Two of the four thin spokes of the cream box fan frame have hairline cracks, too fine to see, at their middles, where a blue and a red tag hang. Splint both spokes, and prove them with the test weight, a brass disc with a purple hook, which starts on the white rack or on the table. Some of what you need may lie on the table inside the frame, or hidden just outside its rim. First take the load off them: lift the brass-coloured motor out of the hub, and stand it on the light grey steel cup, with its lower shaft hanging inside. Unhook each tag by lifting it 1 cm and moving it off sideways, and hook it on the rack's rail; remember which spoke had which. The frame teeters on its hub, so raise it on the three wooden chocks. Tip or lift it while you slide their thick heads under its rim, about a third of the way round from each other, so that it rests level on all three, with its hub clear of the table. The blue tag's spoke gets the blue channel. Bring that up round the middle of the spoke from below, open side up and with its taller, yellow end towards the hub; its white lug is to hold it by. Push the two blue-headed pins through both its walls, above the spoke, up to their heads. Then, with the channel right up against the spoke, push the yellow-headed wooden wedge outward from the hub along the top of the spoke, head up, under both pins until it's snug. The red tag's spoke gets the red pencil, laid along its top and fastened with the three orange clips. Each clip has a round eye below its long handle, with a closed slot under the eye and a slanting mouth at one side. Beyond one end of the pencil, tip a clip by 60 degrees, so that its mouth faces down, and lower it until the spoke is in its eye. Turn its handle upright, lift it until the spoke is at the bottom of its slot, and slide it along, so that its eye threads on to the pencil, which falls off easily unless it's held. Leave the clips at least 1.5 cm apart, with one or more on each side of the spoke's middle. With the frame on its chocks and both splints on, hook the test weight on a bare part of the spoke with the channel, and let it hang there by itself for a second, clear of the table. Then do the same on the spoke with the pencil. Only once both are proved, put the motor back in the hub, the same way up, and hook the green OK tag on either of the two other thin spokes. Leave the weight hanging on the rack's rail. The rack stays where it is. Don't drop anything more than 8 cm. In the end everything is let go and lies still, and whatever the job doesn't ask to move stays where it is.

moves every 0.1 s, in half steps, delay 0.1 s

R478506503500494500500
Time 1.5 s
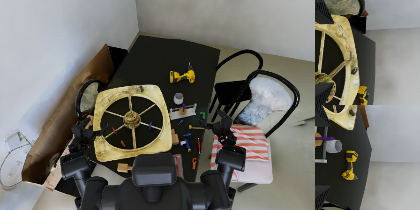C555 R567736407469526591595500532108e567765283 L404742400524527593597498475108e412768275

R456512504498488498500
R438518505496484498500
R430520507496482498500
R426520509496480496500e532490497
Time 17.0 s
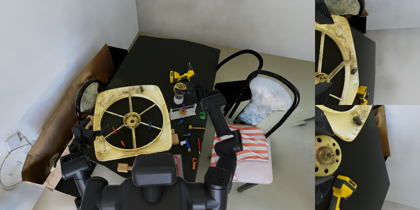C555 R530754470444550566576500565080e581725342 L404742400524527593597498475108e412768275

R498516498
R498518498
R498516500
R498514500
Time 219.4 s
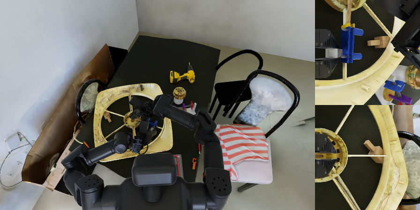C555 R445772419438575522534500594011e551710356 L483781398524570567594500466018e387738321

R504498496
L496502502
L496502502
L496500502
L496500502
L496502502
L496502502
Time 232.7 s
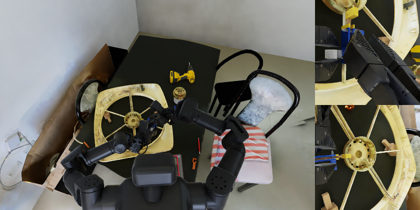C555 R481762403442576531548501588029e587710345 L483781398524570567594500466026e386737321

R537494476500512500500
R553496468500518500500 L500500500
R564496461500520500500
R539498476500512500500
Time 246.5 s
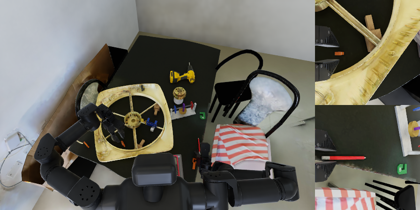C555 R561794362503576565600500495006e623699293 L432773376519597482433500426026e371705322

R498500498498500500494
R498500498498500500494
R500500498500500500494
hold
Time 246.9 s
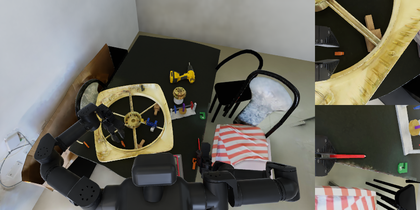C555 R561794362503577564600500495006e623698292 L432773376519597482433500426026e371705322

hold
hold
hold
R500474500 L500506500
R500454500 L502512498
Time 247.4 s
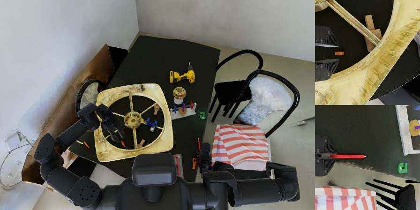C555 R561793361503577563600500495006e623697292 L432773376519597483433500426026e371705322

R498458506 L500512496
R500480506 L502522494498498502500
R500494504 L504528492
R500496504 L504524492
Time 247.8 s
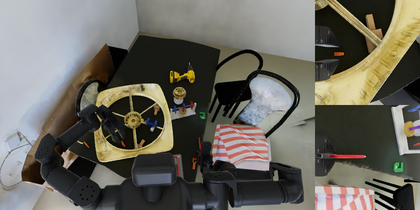C555 R561788362504577564600500494006e624694290 L433777376519597483434500425026e371706322

R498496504 L504520494
R498496502 L504518496
L502518494
L502512496
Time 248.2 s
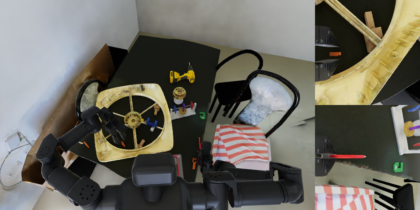C555 R561788362503577564600500495006e624694290 L434780375519597482434499425026e372707322

L502512496
L502514496e500494500
L502518494e500496500
L500512496
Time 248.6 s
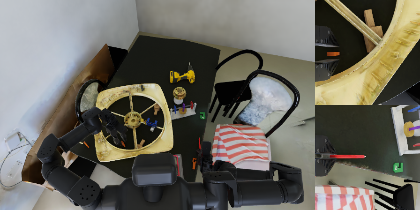C555 R561788362503577564600500495006e624694290 L434783374519597482434499425026e372707322

L500506498
hold
hold
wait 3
L500502500500500500473
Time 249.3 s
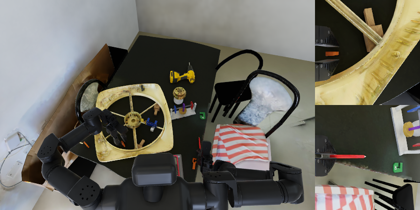C555 R561788362503577564600500495006e624694290 L434784374519597482434499425026e372707322

L500500500500500500473
L500500500500500500482
L500500500500500500493
L500500500500500500493
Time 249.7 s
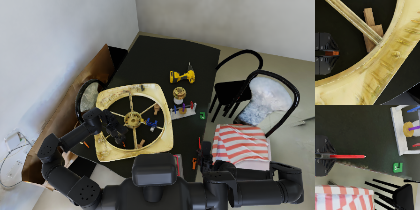C555 R561788362503577564600500495006e624693289 L434784374519597482434499425008e372707322

L500500500500500500493
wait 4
R490484504502492498494 L500488500
R480468507504484498494 L500476500
R463444514506474498494 L496452502510500506493
R455428518508466496494 L492434506517502515493
R447424524512462495494 L494432504523506519493
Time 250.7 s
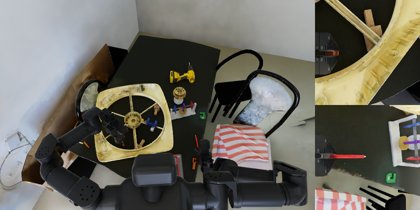C555 R555780363495575566600498510006e624690288 L433778374515598485434499425008e371705321

R445432524512464495494 L494442504525506521493
R441446523512466497494 L488456503525506523493
R439454525512466497494 L486464503523506523493
R457472516506478498494 L490480500513504515493
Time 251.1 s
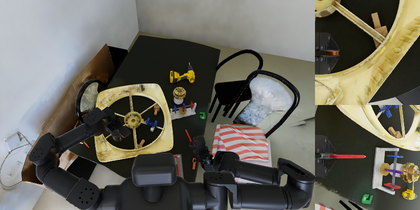C555 R544769367480571568594493535006e624686286 L431768375498600503431501428008e369700319

R453476518506478498494 L486486501515504513493
R439478519508468496494 L476486505521504519493
R453482520508476498494 L484488499513504515493
R455488522508480498494 L486494499513504515493e496482496
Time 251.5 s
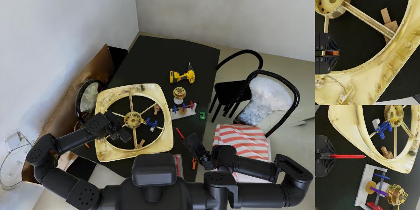C555 R533763371468568566584488552006e624690291 L428765376486598516428501430008e368698318

R439494521506472498494 L476494505519504519493e494482494
R447492518506476498494 L480496499515504515493
R449494522508478498494 L480498499513504515493
R437498521508472498494 L474498505517504519493
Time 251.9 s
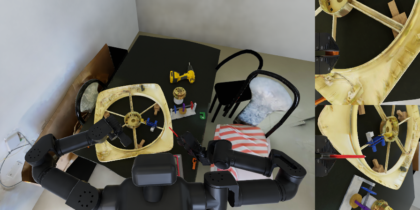C555 R522763374458566563573484566006e622695298 L423764378475592529426501432008e367697317

R447498518506478498494 L480500501513502515493
R447498520506478498494 L480500499513502515493
R435500521506470496494 L474500503519504519493e496492494
R445498520506476498494 L480504497513504515493e496488494
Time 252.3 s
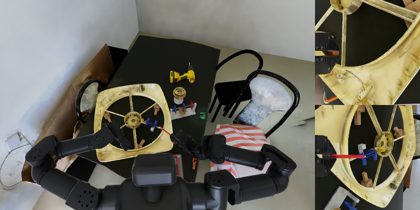C555 R512763377449564558561480576006e620701306 L419763379466585540425501434008e367697316

R445496522506478498494 L476502499513504515493
R437502521506472496494 L468498507519504519493
R445498520506478498494 L474502499511502515493
R447500518506478498494 L488506493
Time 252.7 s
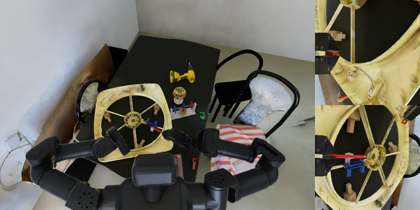C555 R499762382440562550545474586006e614707317 L413763380457574551423499437008e366697315

R435504517506472496494 L496502498
R447502516504478498494
R445502518504476498494 Le502484504
R437504519506472496494 Le502480504
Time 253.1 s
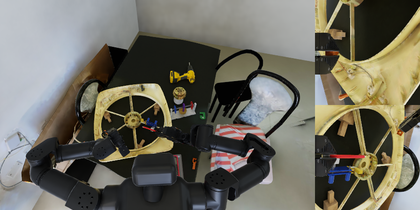C555 R488763385433562541528469591006e608711325 L413764380457574551423499436008e366697315

R445500516506478498494
R443500515506476498494
R435504519506472496494
R445502516504478496494
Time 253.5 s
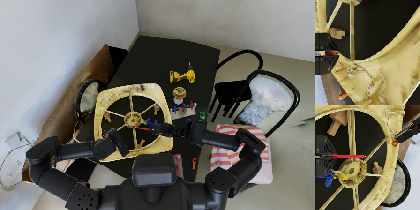C555 R476763389428562531509464593006e601713333 L413764380457574551423499436008e366695315

R445502516506476496494
R435502519508470496494 Le504482504
R445504516504478498494 Le504478506
R447504518504478498494
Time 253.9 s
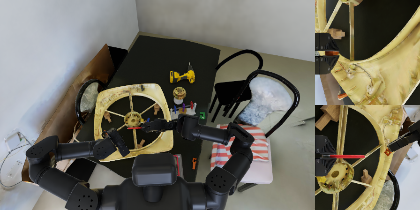C555 R465763392425562521493460591006e591713341 L413764380457574551423499436008e366694316

R437504519506472496494
R447504518506478496494
R445506518506476496494
R437510517506472496494
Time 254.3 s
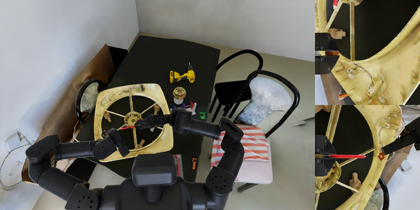C555 R455763395423563511477457587006e582714346 L413764380457574551423499436008e367692316

R447508516506478496494 Le504480506
R447512518506478496494 Le506476506
R439516521506472496494
R445516518504476496494
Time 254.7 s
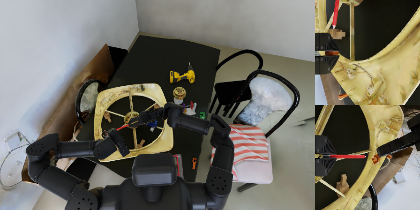C555 R443764398424565500461453579006e569714352 L413764380457574551423499436008e367690317

R455520516504482496494
R461522512504484498494
R466522508504486498494 Le506482504
R474520509502490496494 Le506478506
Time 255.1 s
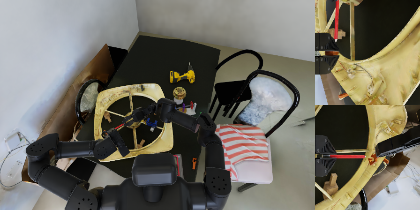C555 R434767401425566492449451571006e553714354 L413764380457574551423499436008e367689317

R478518505502492496494
R486518501500494498494
R494518500
R498520500
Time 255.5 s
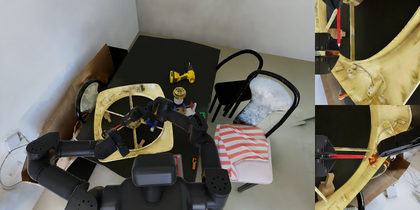C555 R431770403426567489445451568006e544715354 L413764380457574551423499436008e368686318

R496520496500498500494 Le508480506
R496520496 Le508474506
R496518498 L498496500
R498512498
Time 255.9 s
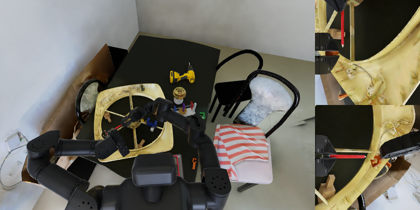C555 R430773403426567489445451568006e542716354 L413764380457574551423499436008e369684319

R498506496
R498504496
R500504496
R500504496
R498504496
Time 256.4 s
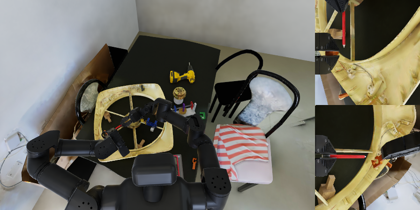C555 R430773403426567488445451568006e541716354 L413763380457574551423499436008e369684319

R500504498
R500504498
R500506498
R500504498
R500504496
R498504496
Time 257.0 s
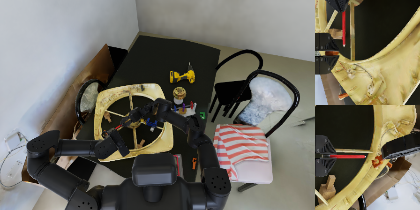C555 R430773403426567489445451568006e541716354 L413763380457574551423499436008e369684319

R498504496
R500504496
R500504496
R500504496
R500504498
R500504498
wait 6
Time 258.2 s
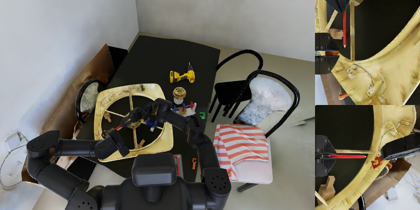C555 R430774402427567488445451568006e541716354 L413763380457574551423499436008e369684319

hold
R500502496502498500494 L500510502502500500493
R500504496 L500518502
R498502496502496500494 L498520498500498500493
R500502498 L500516500
L500516500e513490515
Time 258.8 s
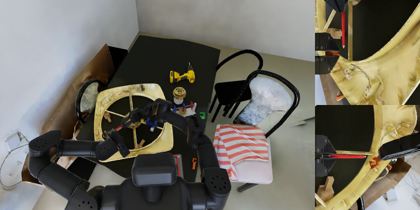C555 R430774402427567488444450566006e541717353 L413766380456574552423500436008e370684321

R500504500 L500516500e513486515
R500504500 L498514500
R500504498 L500514498
L500508500
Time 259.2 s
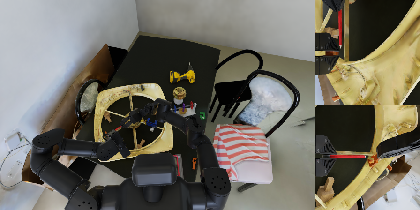C555 R430775402427567488444450566006e540717353 L413769380456574552423500436008e372683322

hold
hold
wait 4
L502504498498500498493
L504508498496500496493
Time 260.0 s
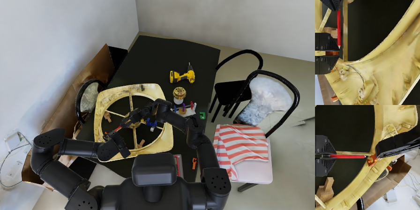C555 R430775402427567488443450566006e540717353 L413770379457574551423500436008e372684323

L502510502
L498512504
L498510502
L500510500e510492510
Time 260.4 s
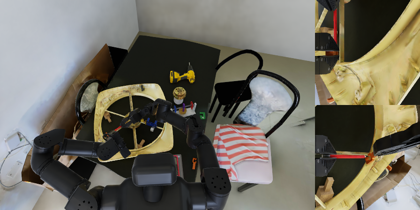C555 R430775402427567488443450566006e540717353 L413772380458575550423500436008e372684323

L500514500e511490513
L500500500
L500500500
hold
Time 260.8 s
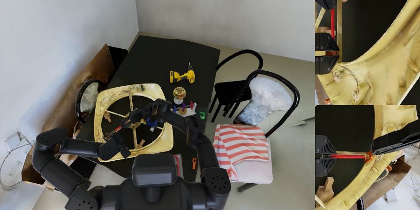C555 R430775402427567488443450566006e540717353 L413773380458575550423500436008e373683324

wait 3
L500498500
L500496500
L500492500
L500486500
L500484500
L500484500
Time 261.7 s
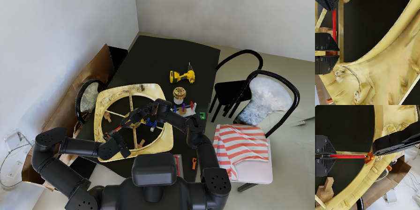C555 R430775402427567488443450566006e540717353 L413772380458575550423500436008e373682324

L500488500
L500494500e502488500
Le504490502
hold
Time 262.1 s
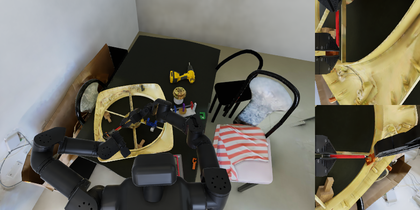C555 R430775402427567488443450566006e540717353 L413770380458575550423500436008e373681324

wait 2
L498500500
L498502498
L498508498
L498512500
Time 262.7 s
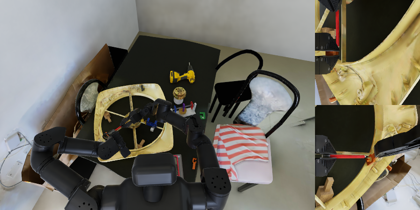C555 R430775402427567488443450566006e540717353 L413771380458575551423500436008e373681324

L498512500
L498512500
L498514500
L498512500
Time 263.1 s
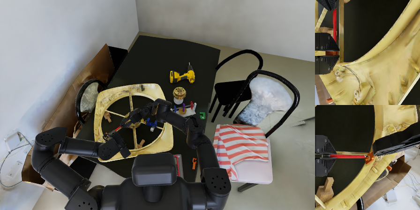C555 R430775402427567488443450566006e540717353 L413773380458575550423500436008e374682325

L500512500
L500514500e510498510
L498514500e508496508
L498506500
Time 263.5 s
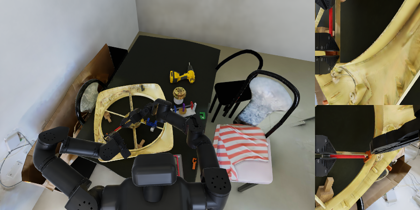C555 R430775402427567488443450566006e540717353 L413776380458575551423500436008e375682326

hold
hold
hold
R500496500500502500494 L498498500498500496493
R500494500502504500494 L500498500494500494493
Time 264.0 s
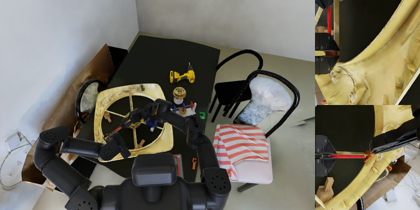C555 R430775402427567488444450566006e541717353 L413776380458576550423500436008e374682325

R500494500 L498494504494498494493
R500494500 L500496504492500494493
R498498502 L498496506489500487493
R498500502 L496494506483500483493
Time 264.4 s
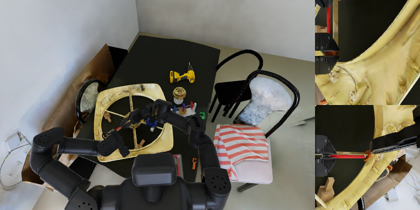C555 R430775401427567489444450566006e543717354 L413775380463582544423500436008e371681321

L496492508483500483493
L496494508483500485493
L494494508483498485493
L494494508481498483493
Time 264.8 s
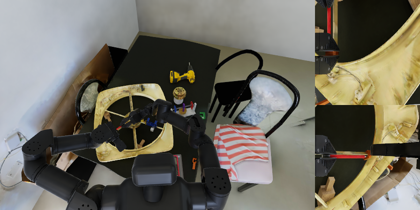C555 R430775402427567490445450566006e543717354 L412774381472590534423500436008e368681316

L494496508481500483493
L494496508483500483493
L494498506483498483493
L492498506481498483493
